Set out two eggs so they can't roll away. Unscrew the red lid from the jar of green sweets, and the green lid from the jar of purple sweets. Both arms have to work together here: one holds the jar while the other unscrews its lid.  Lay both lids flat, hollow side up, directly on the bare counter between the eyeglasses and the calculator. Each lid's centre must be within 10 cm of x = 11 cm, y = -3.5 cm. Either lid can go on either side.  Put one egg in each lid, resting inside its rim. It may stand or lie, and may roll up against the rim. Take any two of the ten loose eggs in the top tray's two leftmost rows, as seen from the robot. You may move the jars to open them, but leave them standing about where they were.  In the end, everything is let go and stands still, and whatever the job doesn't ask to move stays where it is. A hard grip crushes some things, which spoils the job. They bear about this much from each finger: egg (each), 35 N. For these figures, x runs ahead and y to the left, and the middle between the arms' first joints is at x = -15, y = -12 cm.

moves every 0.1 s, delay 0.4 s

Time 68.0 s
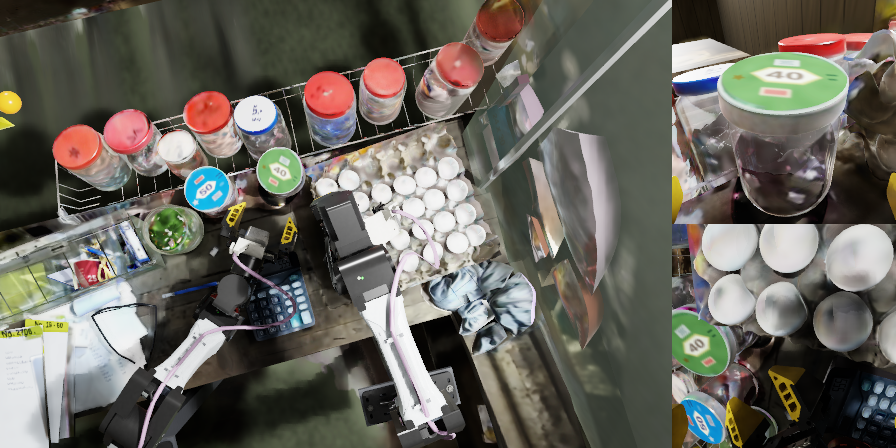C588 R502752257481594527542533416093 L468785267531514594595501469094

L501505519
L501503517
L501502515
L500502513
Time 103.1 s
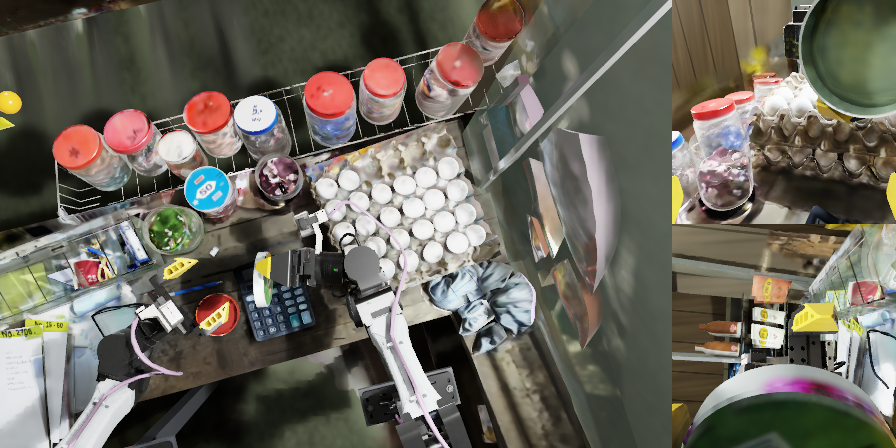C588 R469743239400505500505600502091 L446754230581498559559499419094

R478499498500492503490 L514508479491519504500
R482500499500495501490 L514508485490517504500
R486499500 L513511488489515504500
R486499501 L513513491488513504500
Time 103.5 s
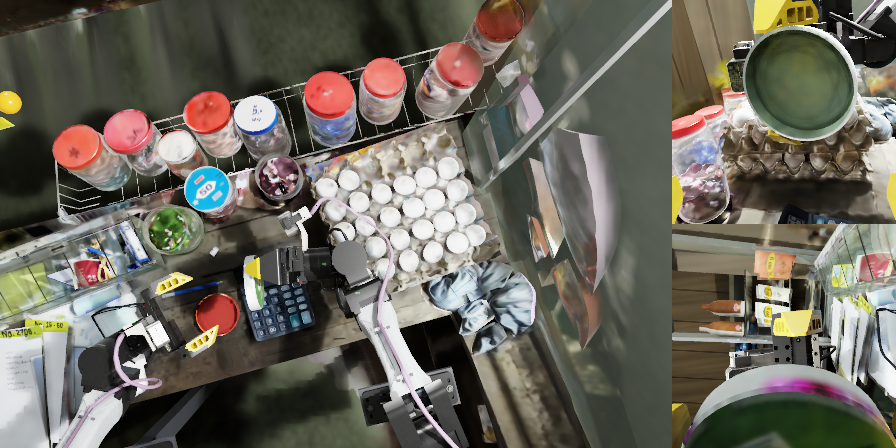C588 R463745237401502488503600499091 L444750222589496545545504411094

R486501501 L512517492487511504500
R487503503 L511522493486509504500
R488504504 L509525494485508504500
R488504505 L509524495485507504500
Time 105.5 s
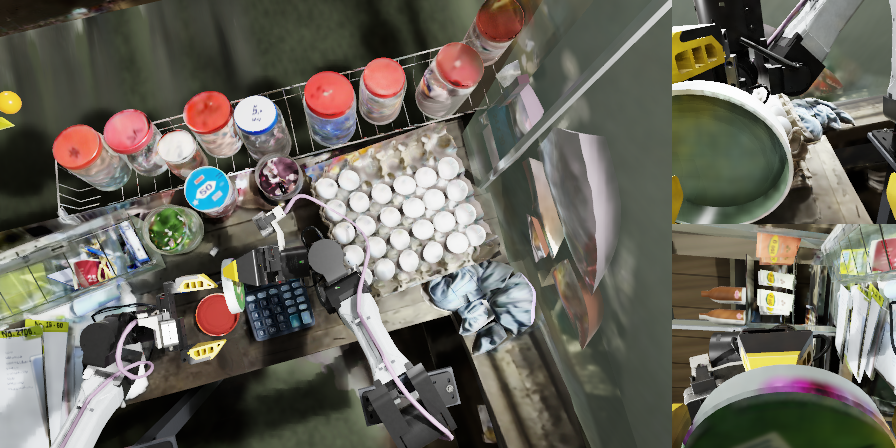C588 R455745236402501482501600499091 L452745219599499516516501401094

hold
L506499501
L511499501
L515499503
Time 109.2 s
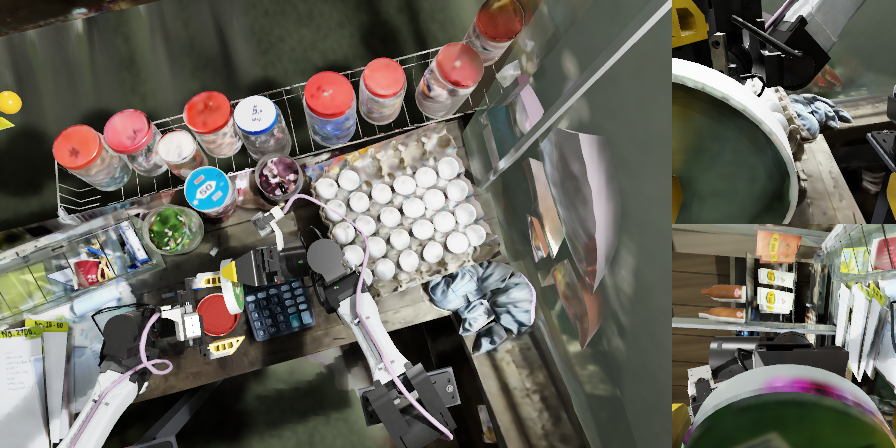C588 R454745236402501482501600500091 L460748220599502516516497401094

R501500503 L498494497
R501500503 L498494497
R501500502 L498494497
L498494497
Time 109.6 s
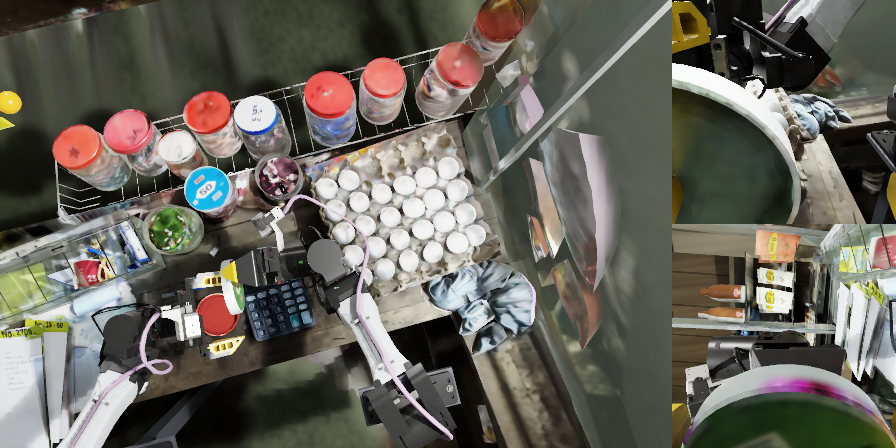C588 R454745235402501482501600499091 L460748220599502516516497401094

L498494497
L498494497
L498494497
L498494497
L498494497
L498494498
L498496498
L498499498
L499501498
L499502499
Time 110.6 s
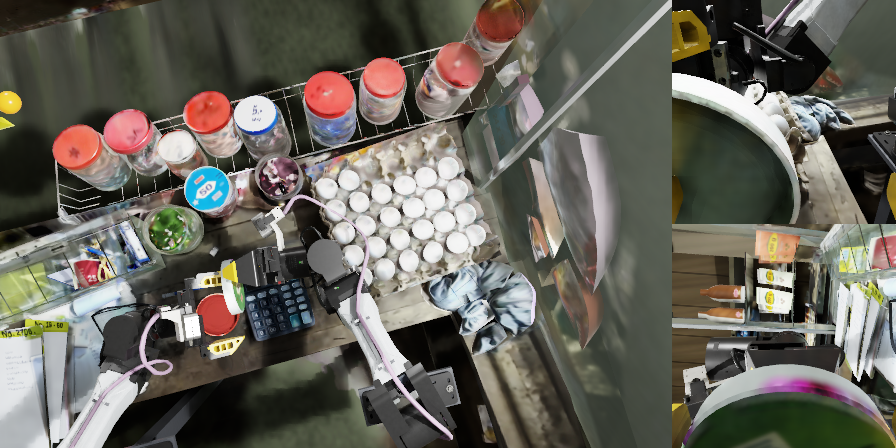C588 R454745235402501482501600499091 L460747220599501516516499401094

L500503499
L500503499
L500503500
L499503500
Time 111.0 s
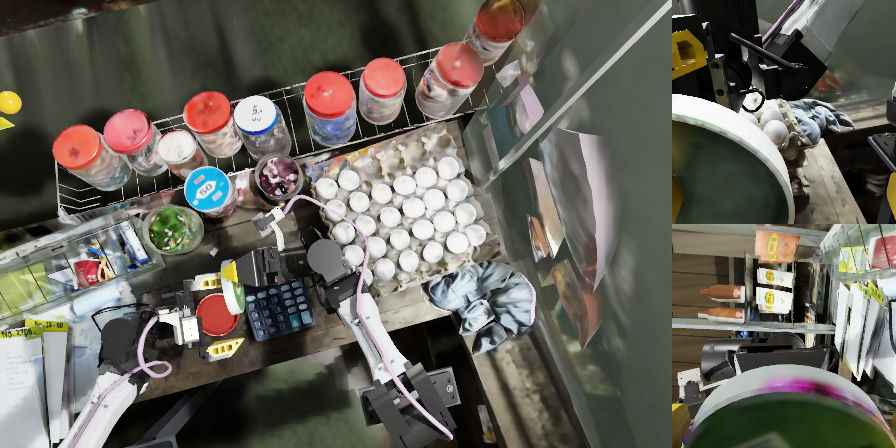C588 R454746235402501482501600499091 L460745219599500515515500401094

L500503500
L500503500
L500502500
hold
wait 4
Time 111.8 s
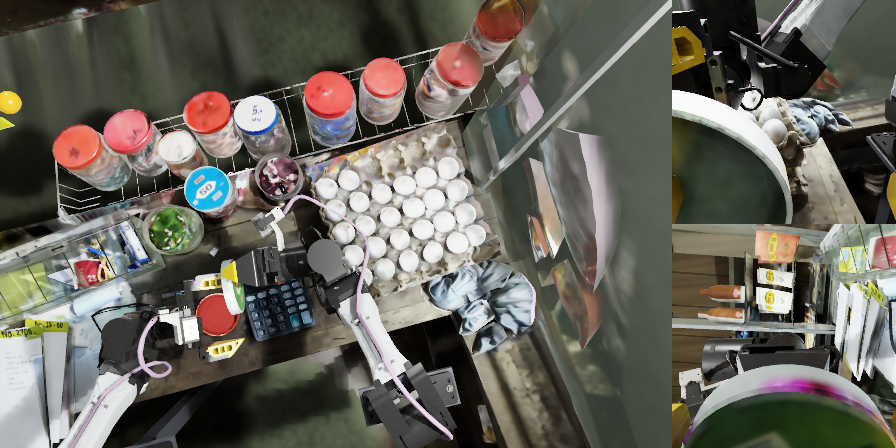C588 R454746235402501482501600499091 L460746219599500515515500401094

L500500500500500500460
L500500500500500500460
L500500500500500500460
L500500500500500500460
L500500500500500500460
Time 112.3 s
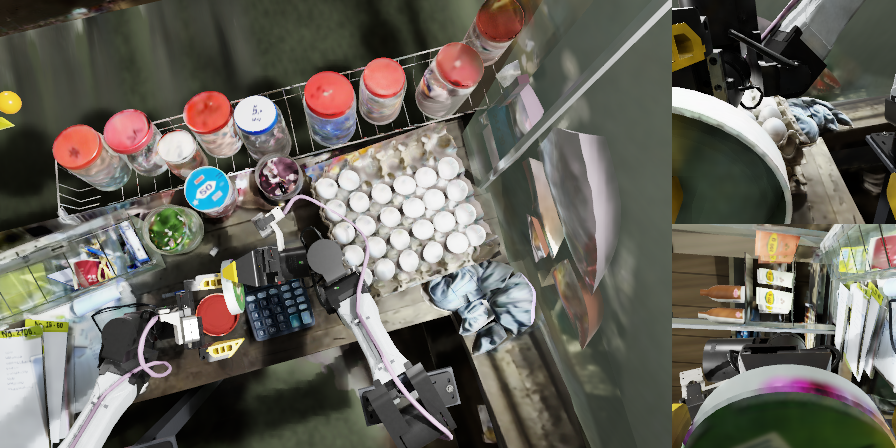C588 R454746235402501482501600499091 L460746219599501515515499401085

L500500500500500500474
L500500500500500500491
hold
hold
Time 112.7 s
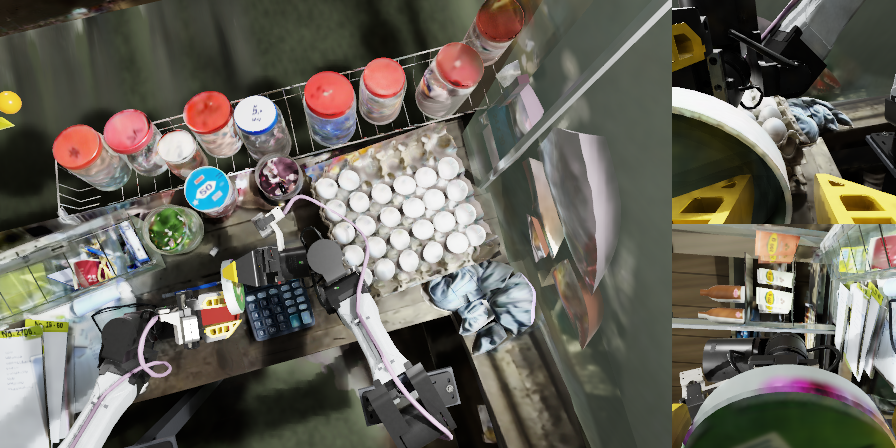C588 R454746235402501482501600499091 L460746219599501515515499401019

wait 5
R507498502500500501514
R514497503
R526496505501503499500 L499501500499499501500
R536495506501507498500 L499502499
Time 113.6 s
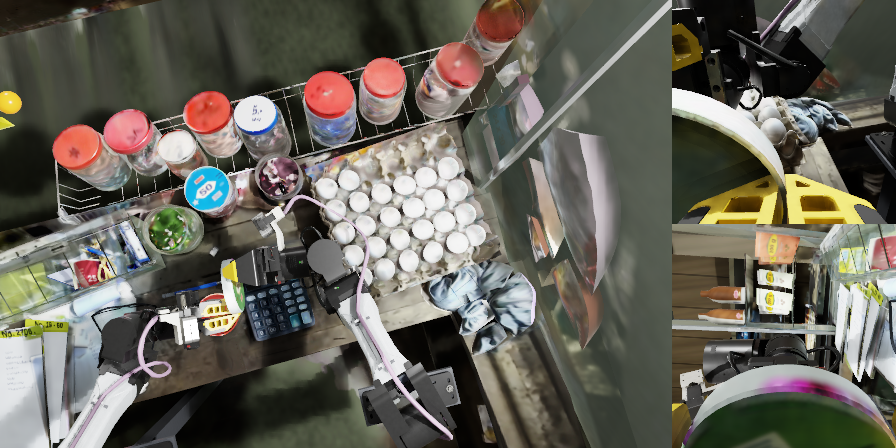C588 R454746236402501482502600498091 L460746219599500515515499401002

R535493503502512495500 L496506495497496502500
R531492502502515493500 L493509492496493504500
R526497503502518490500 L488515488494489507500
R525503507500521487500 L485519487492486510500
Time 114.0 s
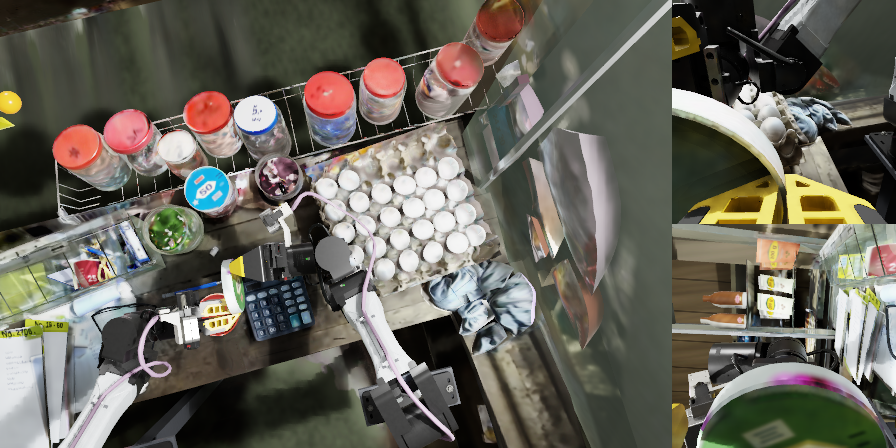C588 R460745239401502487502600498093 L460747219599501515515497401002

R525510508499522484500 L482525485490484513500
R526513509499522481500 L481530486489483516500
R526516506499520478500 L480534486488484519500
R527517505500519477500 L481537485487486521500
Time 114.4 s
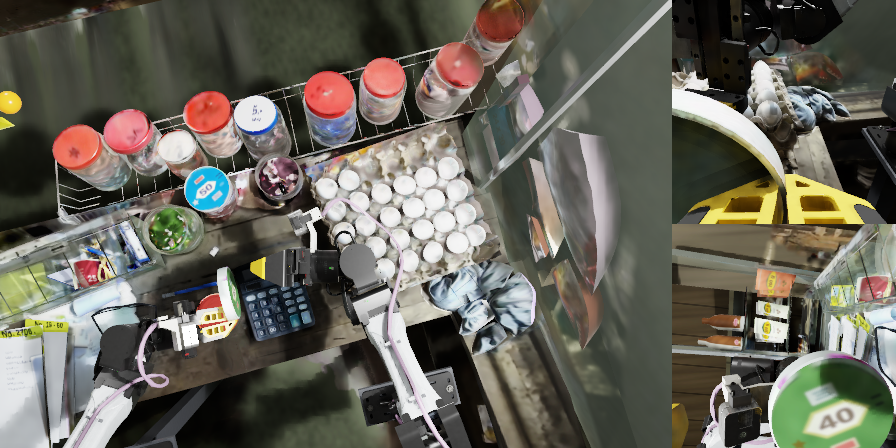C588 R469739240400507504508600504093 L457750214597508523523491403002

R527516502501516475500 L480539483486488522500
R528517499501514474500 L479541481486489523500
R528517497501511472500 L479542480486491525500
R528517495501508471500 L479541479486493526500
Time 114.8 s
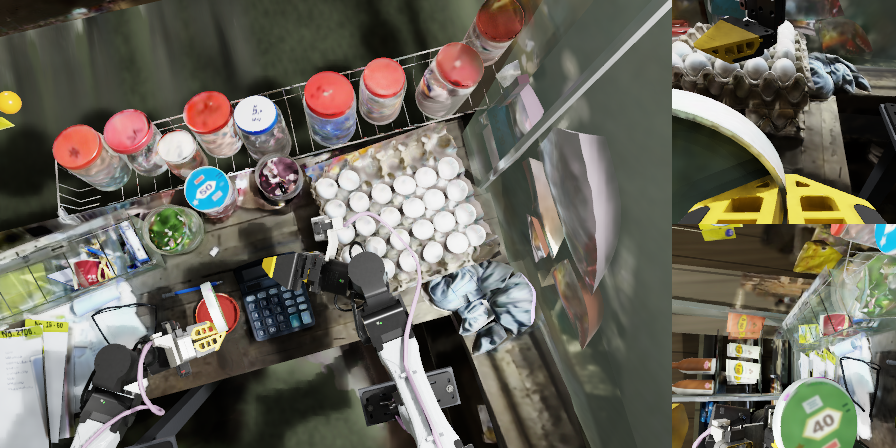C588 R476742241406525523526597502094 L451756208590525536540486409002

R528517494501506470500 L479539478487496527500
R527517492500503470500 L478533480488497527500
R526516489500501470500 L479526482490500526500
R525516488499499470500 L479522483492501526500
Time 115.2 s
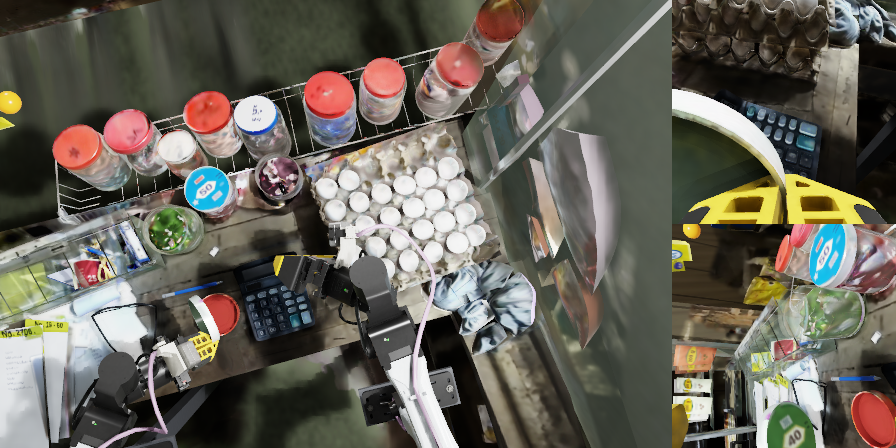C588 R482745242416543535545589500094 L446764202580545539551484415002

R524517488498497470500 L480522482492503526500
R524518489497496470500 L480523481491505526500
R524519490496495470500 L480523482491507526500
R524519490496494470500 L480524483490508526500
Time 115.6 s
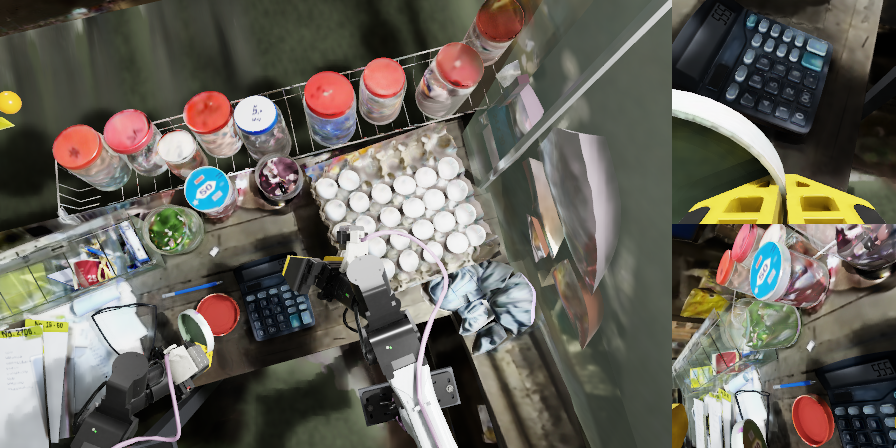C588 R490748242435565540570571500094 L440775195563571533557486419002

R523518492496492470500 L480524482490509526500
R523517493496491470500 L480523482491510526500
R522516495495490471500 L481521483491511525500
R522515495495490471500 L481520484492512524500
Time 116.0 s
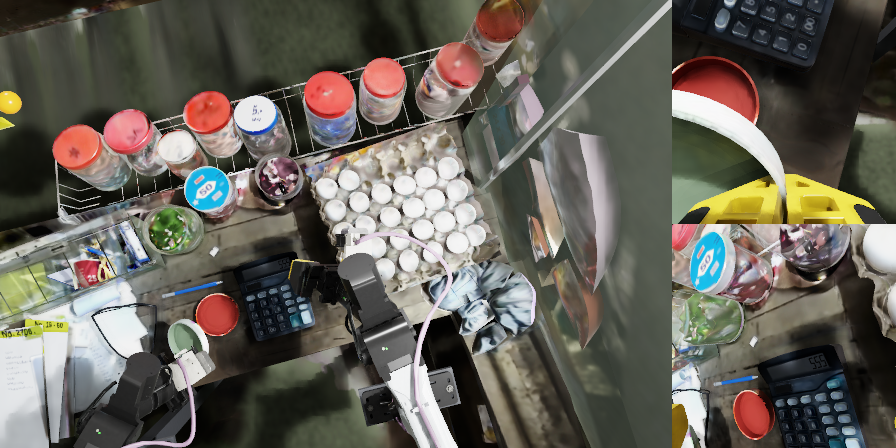C588 R495751241451578538585553502094 L436780189547585524556492418002

R522515495495489472500 L481519485492513524500
R522514494494488472500 L481518485492514523500
R521514494494487472500 L484521488493513520500
R519512495494487474500 L486523490494511517500
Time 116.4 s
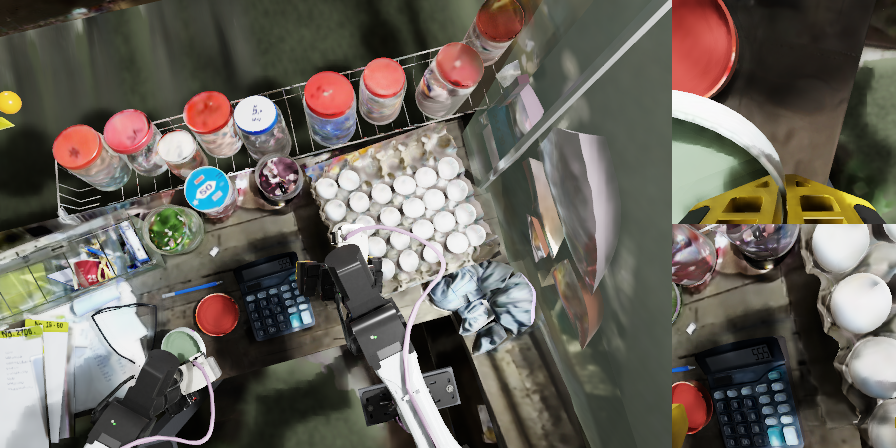C588 R501755241470590533595528509094 L431787183527595512550496413002

R515510494495490480500 L490518494496508512500
R513507494495492483500 L492519495496505508500
R510505494496493486500 L494519497497503505500
R508505495496494488500 L496520497497503504500
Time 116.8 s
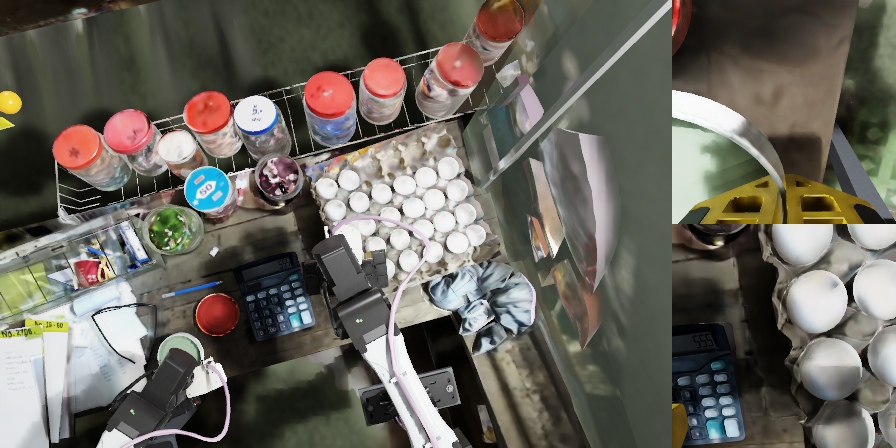C588 R505759241490596528598504519094 L427793180509600503539499408002

R507505494496494489500 L497518498498502503500
R506505494496495490500 L498516499498502503500
R505503494496496492500 L499512499499502502500
R505503495496497493500 L499512499498502502500
